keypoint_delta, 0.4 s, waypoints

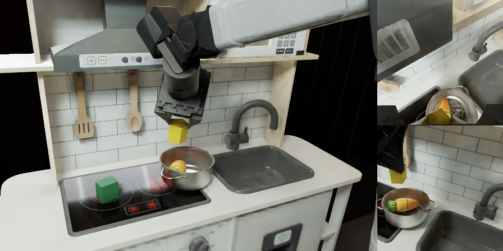R -9 246 605, 3 61 79, 98 12 -13, 36. Camera 394, 2 38 92, 100 -5 0

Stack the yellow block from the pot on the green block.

R423513458463518465391506492
